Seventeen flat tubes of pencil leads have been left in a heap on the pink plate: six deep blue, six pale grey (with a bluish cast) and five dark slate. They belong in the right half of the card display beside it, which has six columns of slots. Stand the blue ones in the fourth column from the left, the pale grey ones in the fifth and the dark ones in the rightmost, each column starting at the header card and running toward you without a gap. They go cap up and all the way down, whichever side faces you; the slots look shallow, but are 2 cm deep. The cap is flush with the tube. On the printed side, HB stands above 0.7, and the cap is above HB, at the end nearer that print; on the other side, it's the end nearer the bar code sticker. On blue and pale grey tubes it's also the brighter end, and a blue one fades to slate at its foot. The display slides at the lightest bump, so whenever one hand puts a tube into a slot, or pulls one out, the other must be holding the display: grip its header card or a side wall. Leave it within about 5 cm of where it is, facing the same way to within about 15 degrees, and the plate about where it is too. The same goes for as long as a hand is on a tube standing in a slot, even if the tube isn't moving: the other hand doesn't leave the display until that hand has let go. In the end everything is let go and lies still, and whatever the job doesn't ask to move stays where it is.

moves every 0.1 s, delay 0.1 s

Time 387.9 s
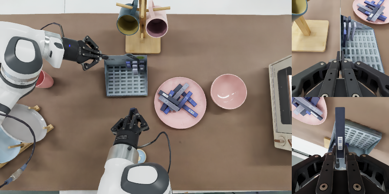C583 R487677260513572568406530486018e577584164 L459682313577564502502500400003e395601199

R494516501474507509490 L497505499
R492518501473507509490 L497505499
R489521501472507509490 L497505499
R488523502472507508490 L497505499
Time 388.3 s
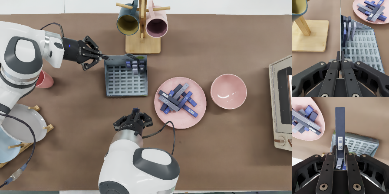C583 R489679260510587548402518488018e578584166 L459682313577564502502500400003e395601199

R487525502471508507490 L497505499
R487527501470508506490 L497505499
R486527501469508506490 L497505499
R486527501469508506490 L497505499
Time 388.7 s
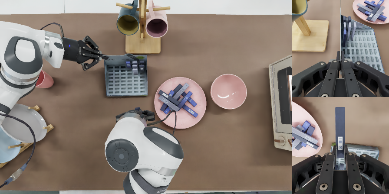C583 R490684260507597525401508494018e578587173 L459682313577564502502500400003e395601199

R485528500469508506490 L497505499
R485530499468508506490 L497505499
R484532498469507506490 L497505499
R484534498471507506490 L497505499
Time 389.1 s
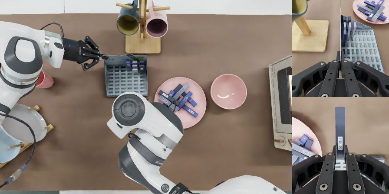C583 R491690260504600499400504502018e576592183 L459682313577564502502500400003e395601199

R483537499477504505490 L497505499
R484538498482502504490 L497505499
R484529495487501503490 L497505499
R485525493490500503490 L497505499
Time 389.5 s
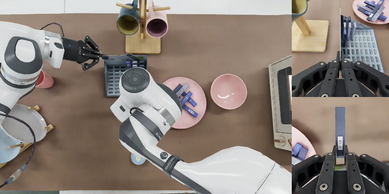C583 R491699262501598483400502508018e575600193 L459682313577564502502500400003e395601199

R486521493492499503490 L497505499
R487517493493499503490 L497505499
R487518495494499503490 L497505499
R487519495494499503490 L497505499
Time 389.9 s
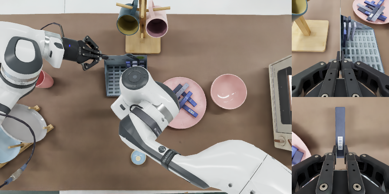C583 R491703261501598480400502508018e574602195 L459682313577564502502500400003e395601199

R487520496495499503490 L497505499
R487520496495499503490 L497505499
R488521496495499502490 L497505499
R489519495495499502490 L497505499
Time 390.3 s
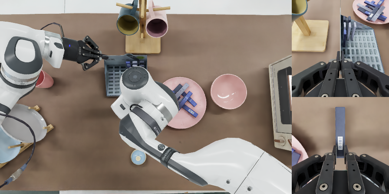C583 R490706261500598479400502508018e574603196 L459682313577564502502500400003e395601199

R489519496495499502490 L497505499
R489518496496499502490 L497505499
R490516496496499502490 L497505499
R490515496496499502490 L497505499
